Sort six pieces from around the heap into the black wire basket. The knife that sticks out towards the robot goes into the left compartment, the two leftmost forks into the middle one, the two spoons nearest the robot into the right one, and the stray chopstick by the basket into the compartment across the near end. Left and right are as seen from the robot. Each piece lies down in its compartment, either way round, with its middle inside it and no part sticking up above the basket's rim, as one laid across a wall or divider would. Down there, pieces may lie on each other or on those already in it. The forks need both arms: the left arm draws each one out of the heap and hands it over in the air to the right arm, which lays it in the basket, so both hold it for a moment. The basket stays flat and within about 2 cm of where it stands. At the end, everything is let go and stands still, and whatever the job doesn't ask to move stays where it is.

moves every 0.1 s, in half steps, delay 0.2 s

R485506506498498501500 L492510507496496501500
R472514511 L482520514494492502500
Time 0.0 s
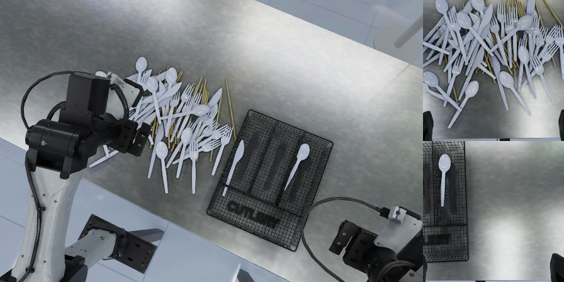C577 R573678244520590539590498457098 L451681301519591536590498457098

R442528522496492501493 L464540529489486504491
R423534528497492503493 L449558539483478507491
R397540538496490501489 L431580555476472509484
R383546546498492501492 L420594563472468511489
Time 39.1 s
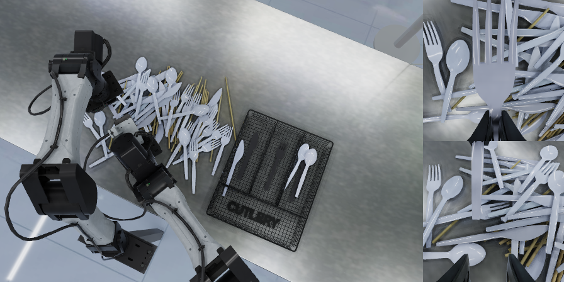C577 R441725306463567565586497552031 L427720327497600508584498554008

R475458514511498513500
R475460514511498513500
R478460515511498513500
R477460513511498513500
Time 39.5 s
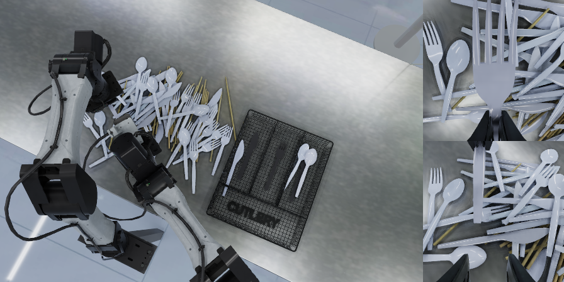C577 R441724306463566565586498552031 L427721327497600507584498554008

R477460513511498513500
R477460513511498511500
R477460513511498511500
R477460513511498511500
R477460513511498511500
R477460513511498511500
R479464512511498511500
R483476507507498508500
R490490502504498505500
R492494501
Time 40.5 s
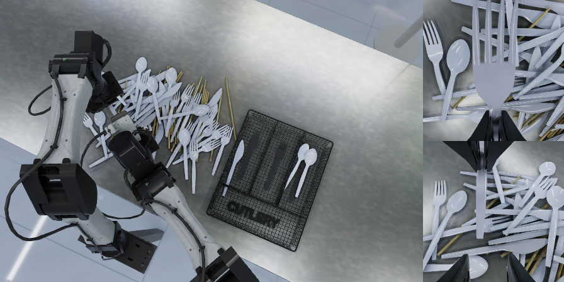C577 R439720308460562568586499552031 L427721327497600507584498554008

R493496498
R493496498
R493496498
R493496498
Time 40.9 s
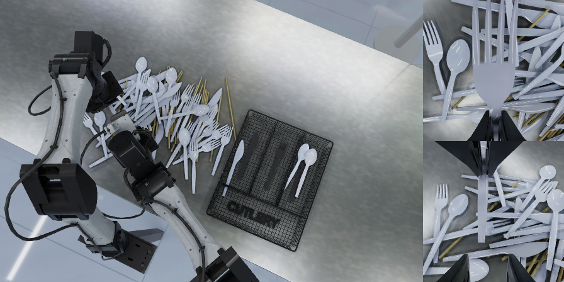C577 R439720308460561568585499552031 L427721327497600507584498554008

R488504507
R481510516
R470522527
R464534533
R467534532
R472530526
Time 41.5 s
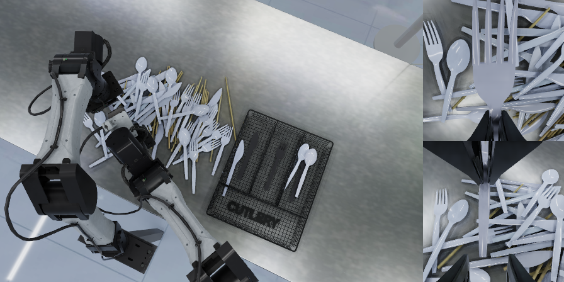C577 R435722312459560568585499552031 L427721327497600507584498554008

R483518511497498499494
R492506501497500499494
R498504494
R500504494
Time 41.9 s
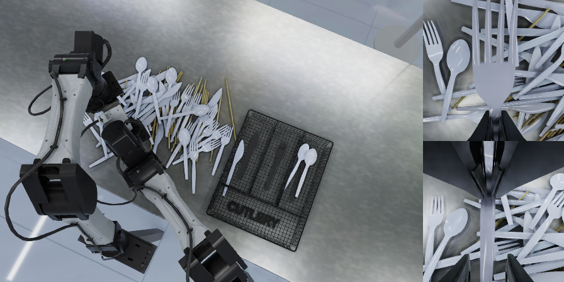C577 R432726316459560569585499552027 L427721327497600507584498554008

R498504494
R498504494
R498504494497500499486
R500504494497500499486
R498504494497500499492
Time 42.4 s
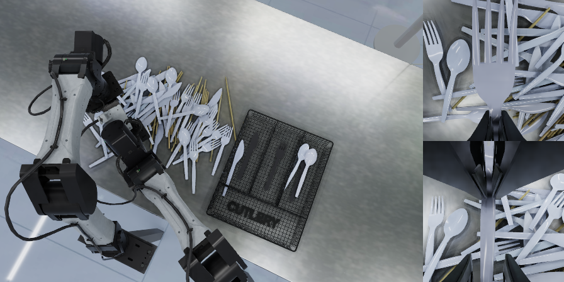C577 R432725316459560569585499552020 L427721327497600507584498554008

R498504494
R500504494
R498504494
R500504494497500499488
R498504494497500499488
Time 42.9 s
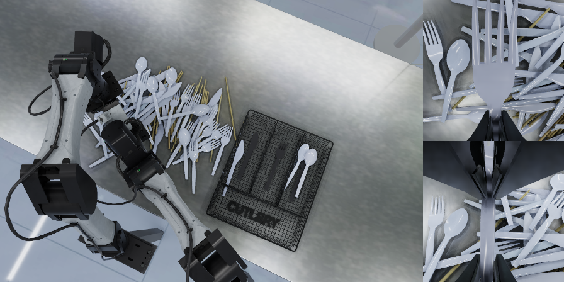C577 R432725316459560569585499552013 L427721327497600507584498554008

R498504494497500499493
R500504494497500499494
R498504494497500499494
R498504494
R500504494
R498504494
R498504494
R500504494
R500504494
R498504494
R498504494
R498504494
R498504494
R500504494
R498504494
R498504494
R498504494
R498504494
R498504494
R498504494
R499504496
R499504496
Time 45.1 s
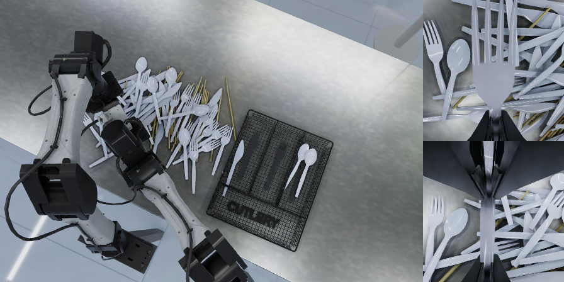C577 R432725316459560568585499552007 L427721327497600507584499554008

R499504496
R499504496
R499504496
R499504496
R499504496
R499504496
R499504496 L501500502500500500523
R499504496 L501500502500500500523
R499504496 L500500500500500500518
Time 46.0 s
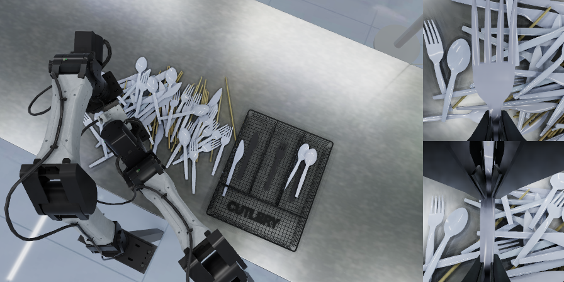C577 R432725316459561568585499552007 L427721327497600507584499554012

hold
R507500506
R507500508
R507500508 L499486503503500501500
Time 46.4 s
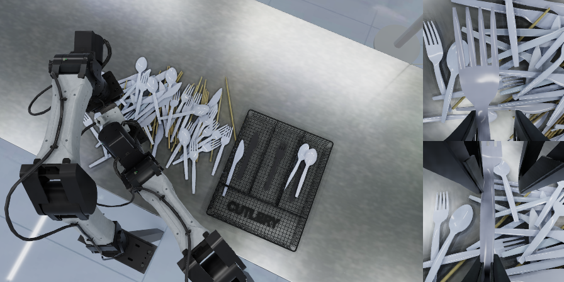C577 R431726315459561567585499553007 L427721327497600507584498554030

R507500508 L498472505503500503500
R518502495497504499494 L492448512508498505500
R525502482492506497494 L488424518512498508500
R548504458484510493494 L476434505509496507500
R569494439481516490494 L472452487505496507500
R606466435484526491494 L471476475498496505500
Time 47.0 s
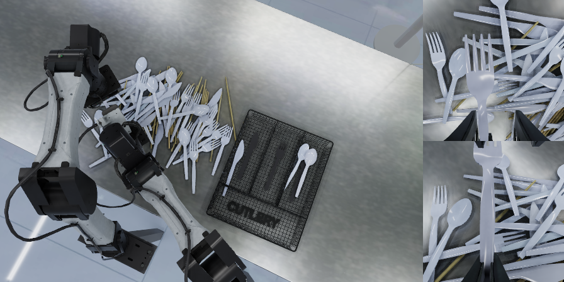C577 R433732312461566564585499552007 L426712331495599515584496554030

R629442441490536495494 L468480472499494503500
R654438455493544498494 L464490467498494501496
R669448464494550500494 L461502460495494498500
R684464476494556500494 L468538457486496491500
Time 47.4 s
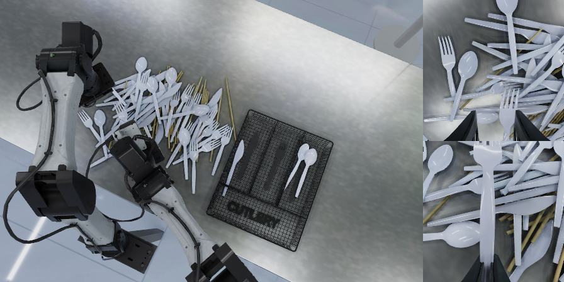C577 R448731299473576560590498543007 L422712328494599513583498556029

R689474474493558498494 L478566461478498483500
R685476469493556498494 L480592459474498478500
R681472464494554500494 L474608461475498475500
R681472462492552501494 L469606465479500480500
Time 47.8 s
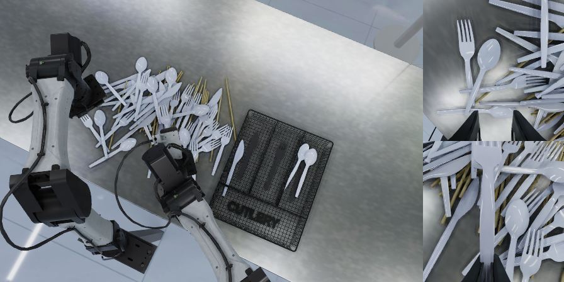C577 R476729295491580560598498518007 L417720321498600502581500559027

R679474458492552501494 L467592470487500484500
R678480456490552502494 L475560484496502489500
R676486451489552500494 L480540493501502491500
R671490449489550500494 L489522500502502495500
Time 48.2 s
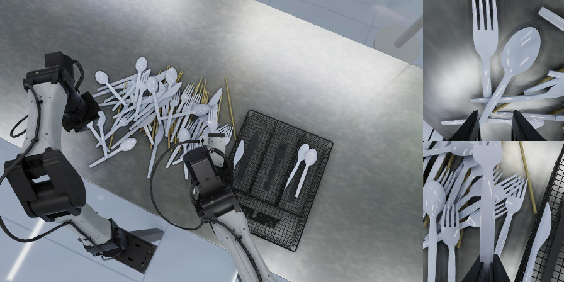C577 R503725290505583556600499492007 L411735314506599490579501561027

R664496447487546501494 L496514501
R632516453490536502494 L500508500
R601536461493528503494 L502506499
R555544470494516502494 L503506497
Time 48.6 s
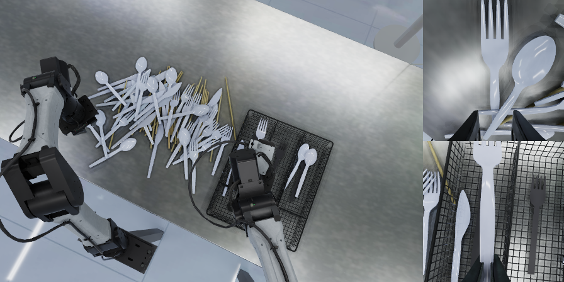C577 R531727284520586547594498465007 L410737314506599492580500561027

R525536486501508502494 L502506495
R509514501507504502494 L502506495
R506506504507504502494 L502506495496500495500
R507502502505504502494 L502506495496500495500
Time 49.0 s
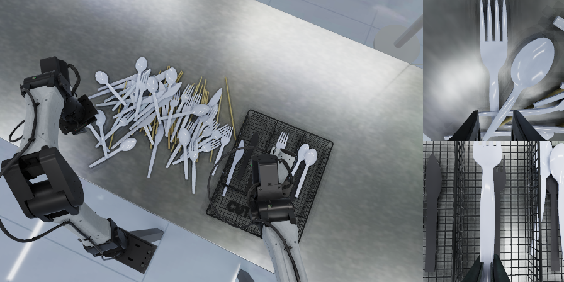C577 R536732281521588543592497461007 L410737314506600493580499560027

R508502499 L502506495496500495500
R507502497 L502506495496500495500
R509502495 L502506495496500495500
R509504495 L502504495
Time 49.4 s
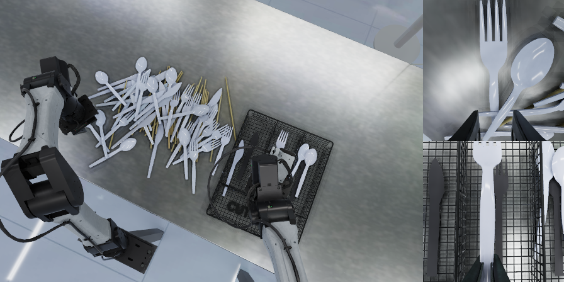C577 R535732282521587545592498461007 L410738314507599492580499560027

R509504495 L500502496
R509504495 L500498496
R509504495 L501498497
R509504495
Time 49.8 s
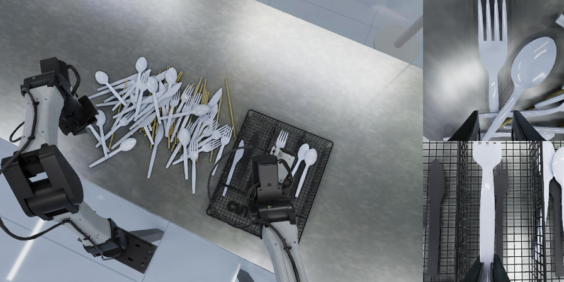C577 R535732282521587545592498461007 L410738314508599491580499560027

R509504495
R509504495
R509504495
R505502496
R504496499
R504494500
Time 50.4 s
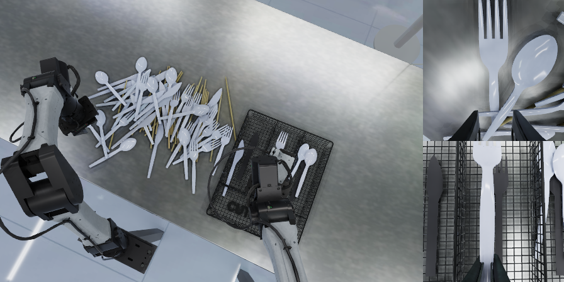C577 R535733281521587544592498461007 L410738313509599491580499560026

R504494500
R504494500
R504494500
R504494500
R504494500
R502494499
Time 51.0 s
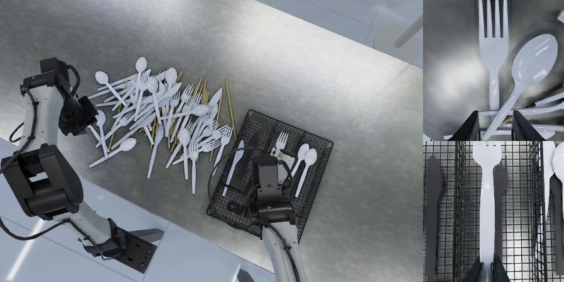C577 R536733281521587544592498460007 L410738314509599491580499560026

R500494500
R500494500
R500494500
R500506500 L498512501
R500518500 L498522501
R500536500 L496542501
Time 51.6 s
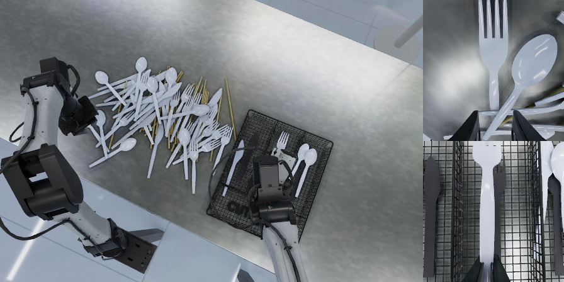C577 R536733281521587544592498460007 L410738314509599491580499560026

R499548503 L496558501
R498550507 L497564499
R498552507 L496558501
R499544509 L495548504
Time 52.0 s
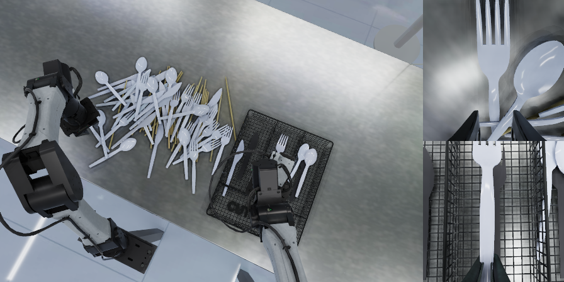C577 R536739280521587545592499460007 L410745313509599489580499560026

R499536509 L495544504
R499524509 L496532501
R498516507 L496522501
R500510504500500500514 L497520499
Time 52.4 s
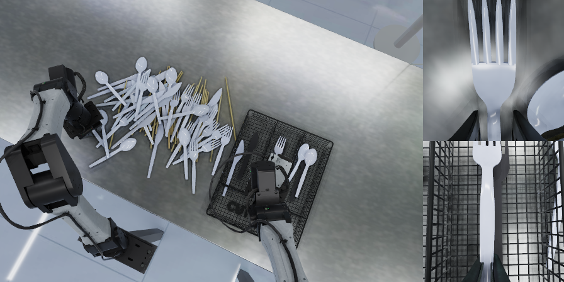C577 R536744281521587545592499460007 L410750314509599490580499560026

R498512501497500499510 L497520499
R499512498497500499508 L497520499
R499514498 L499520498
R499514498 L499520498
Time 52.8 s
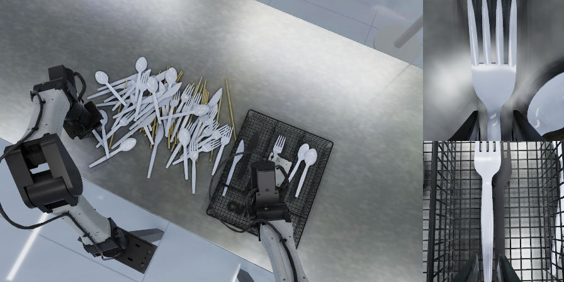C577 R536744281521586546592500460017 L410750314509599490580499560026

R499512498 L499520498
R499498496 L497520499503500501485
R500482496 L497520499503500501485
R499446496 L494520496501500502487
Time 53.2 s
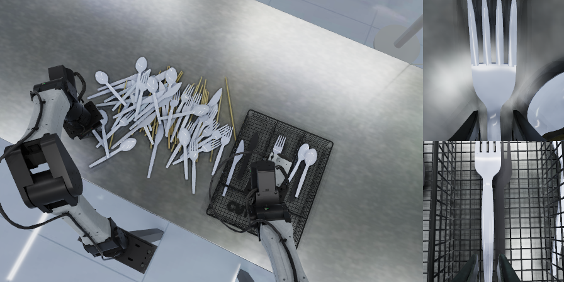C577 R536744281521586547592500460017 L410750314510599491580498561020

R498410501 L496520495501500502495
R460384513506488498500 L490510502501500502492
R423384517509480496500 L485500510501500502492
R378426513508468493500 L472498528501500502493
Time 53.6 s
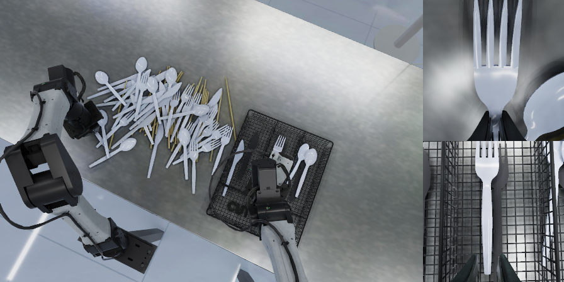C577 R536733283520585548592500460017 L410750314510599491580497560008

R351462513507460491500 L460498541
R344480518511460489506 L456496547
R344484530515462490506 L457496543
R343482544521462492506 L475466525497504503493
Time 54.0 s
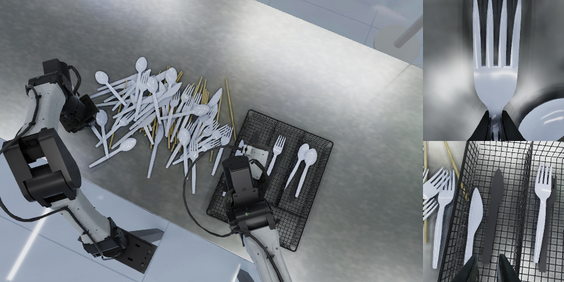C577 R512724284510582556598501481019 L405749322510599493579496561008

R339476550524460495500 L492436507500506504493
R336472553527458498505 L529406491504508509493
R332470553527456498500 L558386488509510512493
R329470551528456500505 L590376495517510515493
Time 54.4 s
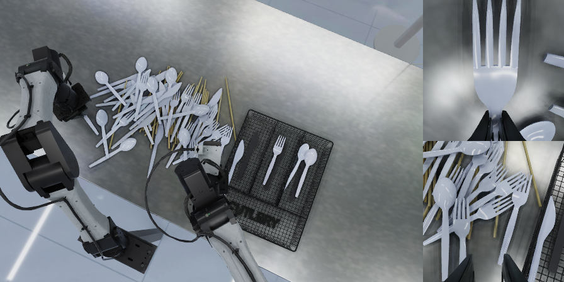C577 R487723289498577563600501503026 L402745326509599493579497561008

R326472550528454500500 L612380501522508517493
R333476556529452504500 L603408501519504516493
R340482562527450504500 L587432496516500513493
R363488566526452505505 L555456493511496511493
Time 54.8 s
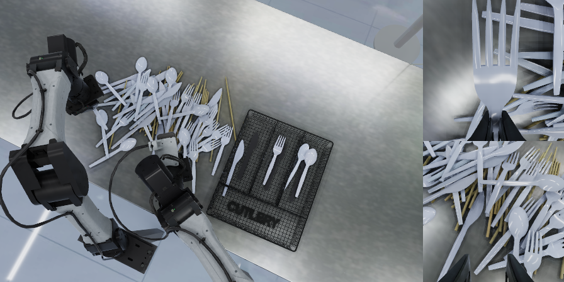C577 R461721296482569570597500525030 L419727328502600503585497552008

R380490566524452506505 L532466494508492510493
R406490551519460505500 L513474495507492508493
R427490539517466506500 L503476497507494506493
R451490523512476504500 L497476499508496505493
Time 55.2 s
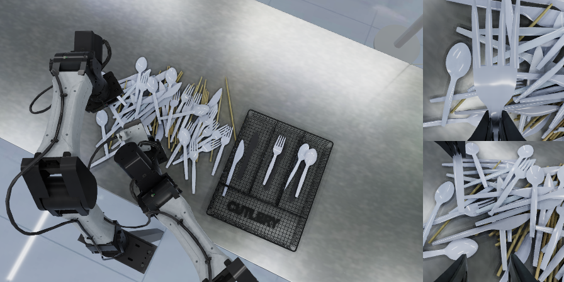C577 R444721305466562570590500544034 L427724327499600504585498553008

R467492515510484503500 L497476499508498505493
R477494513507490502500 L498476501508498505493
R484494513507494502500 L498476501508498503493
R485496512506496500500 L500476500508498503493
